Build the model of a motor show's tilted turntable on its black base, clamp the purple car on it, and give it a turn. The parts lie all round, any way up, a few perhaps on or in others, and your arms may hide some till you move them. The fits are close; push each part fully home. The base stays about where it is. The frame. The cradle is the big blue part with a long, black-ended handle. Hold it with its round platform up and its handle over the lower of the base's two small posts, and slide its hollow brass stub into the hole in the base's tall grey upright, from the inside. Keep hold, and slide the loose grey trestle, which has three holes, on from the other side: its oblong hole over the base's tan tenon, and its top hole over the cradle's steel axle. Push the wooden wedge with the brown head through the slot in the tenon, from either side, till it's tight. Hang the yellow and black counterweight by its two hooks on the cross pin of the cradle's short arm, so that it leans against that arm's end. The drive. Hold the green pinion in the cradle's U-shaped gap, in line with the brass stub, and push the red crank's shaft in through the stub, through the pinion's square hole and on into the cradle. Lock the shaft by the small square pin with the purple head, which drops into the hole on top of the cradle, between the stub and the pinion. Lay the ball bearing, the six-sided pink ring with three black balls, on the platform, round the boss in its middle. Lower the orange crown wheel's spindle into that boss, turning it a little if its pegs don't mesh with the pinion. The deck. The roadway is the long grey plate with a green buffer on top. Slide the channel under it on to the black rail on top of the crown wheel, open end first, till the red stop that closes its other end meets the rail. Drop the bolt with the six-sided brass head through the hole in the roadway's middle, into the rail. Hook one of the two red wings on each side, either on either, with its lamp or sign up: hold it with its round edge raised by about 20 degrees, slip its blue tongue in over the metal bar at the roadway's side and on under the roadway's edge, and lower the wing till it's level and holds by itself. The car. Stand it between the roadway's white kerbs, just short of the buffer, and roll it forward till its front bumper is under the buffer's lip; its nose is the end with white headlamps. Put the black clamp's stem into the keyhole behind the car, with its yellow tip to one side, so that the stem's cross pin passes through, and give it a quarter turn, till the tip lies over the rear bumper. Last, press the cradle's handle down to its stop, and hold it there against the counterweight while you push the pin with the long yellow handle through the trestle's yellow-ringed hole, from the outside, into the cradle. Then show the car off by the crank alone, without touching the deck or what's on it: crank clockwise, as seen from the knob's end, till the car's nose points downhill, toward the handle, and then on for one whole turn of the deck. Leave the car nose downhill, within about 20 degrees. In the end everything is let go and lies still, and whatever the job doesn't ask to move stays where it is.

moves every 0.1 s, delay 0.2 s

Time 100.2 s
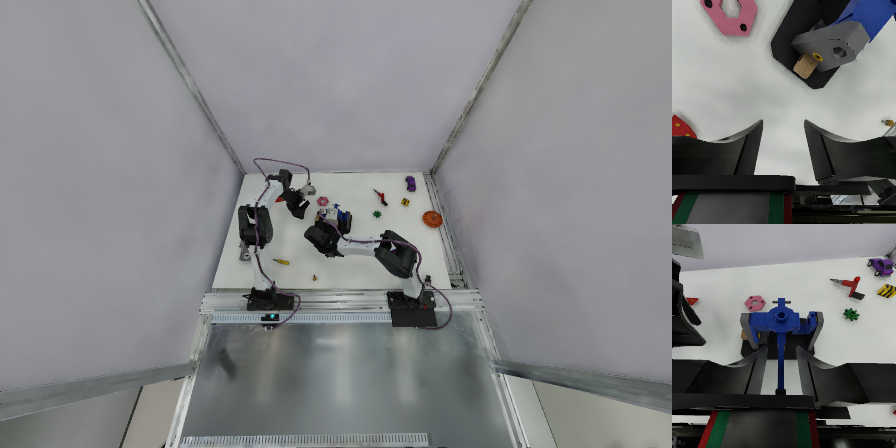C561 R492713372516530594599499483046 L450726391546589505547480414061

R499502500 L461490504498471510490
R499502500 L462490507499471510494
R499502500 L462491507499471510491
R499502500 L463491509500471509494
